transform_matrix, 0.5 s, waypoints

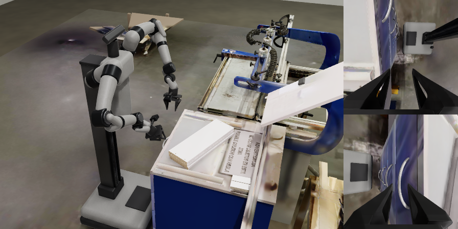R 267 -25 -51, 43 47 -77, 87 2 49, 35. L 240 195 12, 0 -28 -96, -100 -3 1, 52. Camera 862 -1441 1166, -29 77 -56, 94 35 0
right matrix: -0.250 0.869 0.428 0.267 0.884 0.024 0.467 -0.025 0.395 0.495 -0.774 -0.051; gripper: 0.035
left matrix: 0.031 -1.000 0.001 0.240 -0.960 -0.030 -0.277 0.195 0.277 0.008 -0.961 0.012; gripper: 0.052

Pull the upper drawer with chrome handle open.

right matrix: -0.251 0.865 0.435 0.273 0.886 0.024 0.463 -0.024 0.390 0.502 -0.772 -0.062; gripper: 0.029
left matrix: 0.032 -0.999 0.009 0.237 -0.960 -0.033 -0.277 0.200 0.277 0.000 -0.961 0.006; gripper: 0.051
